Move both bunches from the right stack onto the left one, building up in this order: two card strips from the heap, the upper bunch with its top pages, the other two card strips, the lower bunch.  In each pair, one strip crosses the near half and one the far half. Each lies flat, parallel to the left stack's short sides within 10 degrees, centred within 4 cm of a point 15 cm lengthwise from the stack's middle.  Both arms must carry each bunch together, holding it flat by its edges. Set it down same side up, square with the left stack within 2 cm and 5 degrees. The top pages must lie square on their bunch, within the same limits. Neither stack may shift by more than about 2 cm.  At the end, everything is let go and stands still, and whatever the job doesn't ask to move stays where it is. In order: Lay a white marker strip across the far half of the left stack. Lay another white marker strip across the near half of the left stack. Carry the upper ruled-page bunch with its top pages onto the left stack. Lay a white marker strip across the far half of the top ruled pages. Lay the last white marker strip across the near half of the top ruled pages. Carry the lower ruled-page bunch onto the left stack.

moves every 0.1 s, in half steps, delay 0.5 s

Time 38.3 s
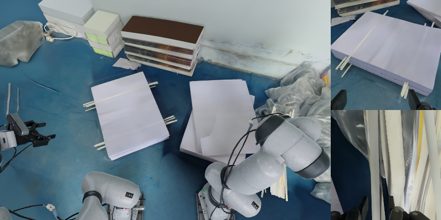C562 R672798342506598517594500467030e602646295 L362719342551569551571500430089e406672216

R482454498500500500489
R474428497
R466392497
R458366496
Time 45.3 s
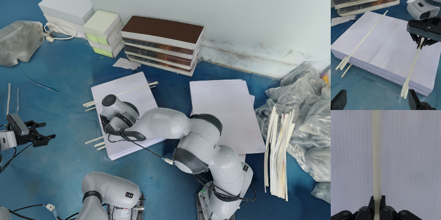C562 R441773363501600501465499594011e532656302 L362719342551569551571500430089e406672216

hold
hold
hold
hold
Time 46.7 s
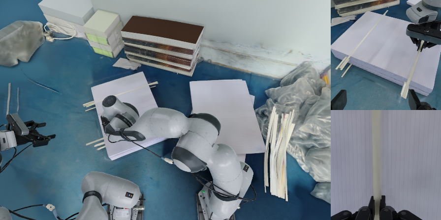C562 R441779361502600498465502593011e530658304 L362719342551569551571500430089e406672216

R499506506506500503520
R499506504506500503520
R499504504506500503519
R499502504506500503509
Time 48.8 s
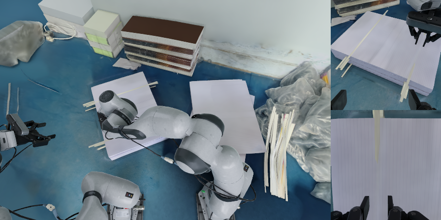C562 R439766363500600500465500594030e533655301 L362719342551569551571500430089e406672216

R507496495
R504496497
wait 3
R496502501
R496502501
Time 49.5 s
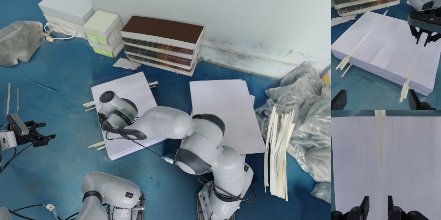C562 R440766362500600500465500594030e534654301 L362719342551569551571500430089e406672216

R496502503
R496502503
R496502503
R496502503
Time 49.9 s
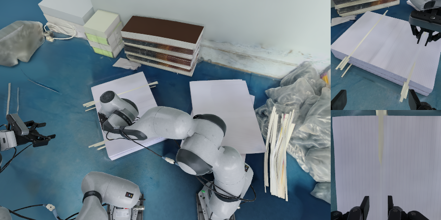C562 R441765362500600500464500593030e534654301 L362719342551569551571500430089e406672216

R496502503
R496502503
R497502504
R497502504
R497502504
R497502504
R499502504
R511502506498504500500
R524502505498506500500
R551502509498514502500
R577500510496518503500
R576496506496518503500
R590490504496520503500 L508502503
R597486501496522503500 L515504506
R605486500496524503500 L521506509496500499500
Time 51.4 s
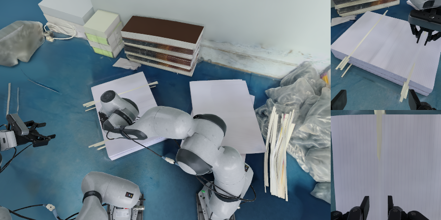C562 R442766363500600500466500594030e535653301 L362719342551569551571500430089e406672216

R583486495497518504500 L523506509
R585486495497520504500 L540510515494498497500
R590488494497520504500 L556512522492496497500
R599488497496524503500 L569516525490494497500
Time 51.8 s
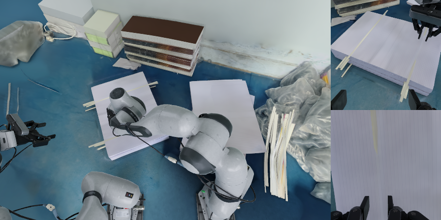C562 R453767367499600498475502597030e539651300 L362719342551569551571500430089e406672216

R581490497497520504500 L557514524492492497500
R583488497497520504500 L565518527490488497500
R585488497497520504500 L573520528490486497500
R595488499495522505500 L588524534488486496500
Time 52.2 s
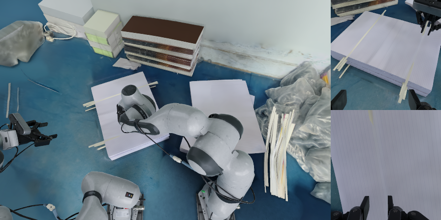C562 R465766368498600497484503599030e545647298 L366720343552570549570498429089e406672216

R577488496497518504500 L573520528490488497500
R583488497497518504500 L575522530490488497500
R585488497497520504500 L578524533489486494500
R593490498495522505500 L588526536489486494500
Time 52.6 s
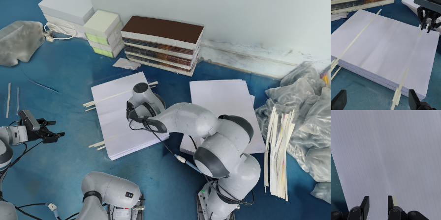C562 R476766370496600495494504600030e551644295 L375722346553571546570493429089e408671217

R575490498497518506500 L571522530491488495500
R579490498497516506500 L573524530490488497500
R581490499497518504500 L577524530489486494500
R591490500497520504500 L588526534489484494500
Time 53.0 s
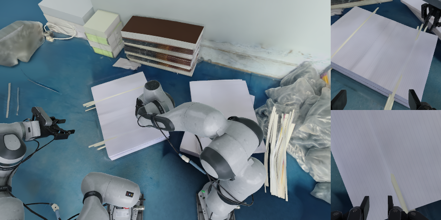C562 R487766372495600494503506600030e555642293 L384724349553573543571489431089e410669217

R573490498497516504500 L571524528491486495500
R577488498497516506500 L575526530490486497500
R579488498497516506500 L577526530491486495500
R591490502497520506500 L588526536489486494500
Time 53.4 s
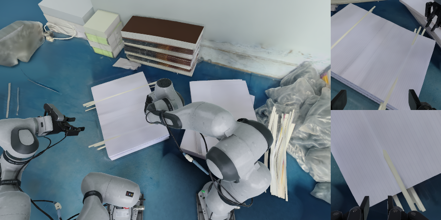C562 R500766374493599493514508599030e560641291 L396727354554574540573483434089e411667218

R573490498497514504500 L573522530491488495500
R575490498497516504500 L576524532491488495500
R577490498497516506500 L580524535489488494500
R587490499495520505500 L591526540489488492500
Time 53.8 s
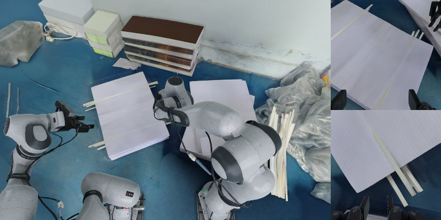C562 R511765376491599492523510597030e564640289 L407729357554575537574478437089e412664220

R571488497496516503500 L574522534491488495500
R575488496496516503500 L576524534491488495500
R575488496495516505500 L578524535489488494500
R585488495493518505500 L590526536489488494500
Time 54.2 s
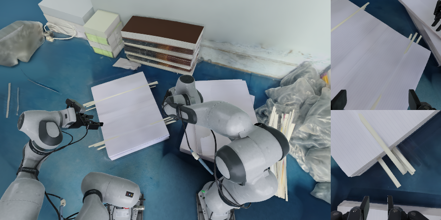C562 R522765378489599492531511594030e567639287 L416732360555576535575474440089e412662222

R570488491493514505500 L573524530491488495500
R572486491493514505500 L577526530490488497500
R574486492493516505500 L578528533489488494500
R584486493493518505500 L588528536489486494500
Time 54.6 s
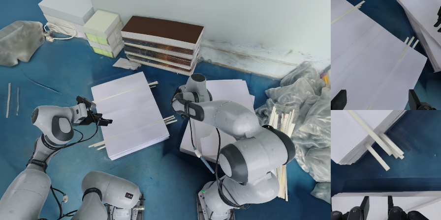C562 R533765381487599492540512591030e570639287 L427734364556577532576469443089e411659227

R566486491493514505500 L571526530491488495500
R570486491493516505500 L573528530488488496500
R572486493491516505500 L577528530489488494500
R581486497491518505500 L586528534487486494500
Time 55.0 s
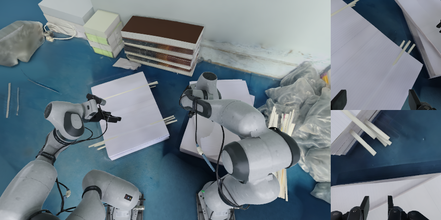C562 R545765383485599493548514587030e573639286 L438736368557577529576464446089e410656232

R563486496493514505500 L569524527490488497500
R568484503493516505500 L571526530488488496500
R570484505491516505500 L572526532488486496500
R582486509491518505500 L582526539489486494500
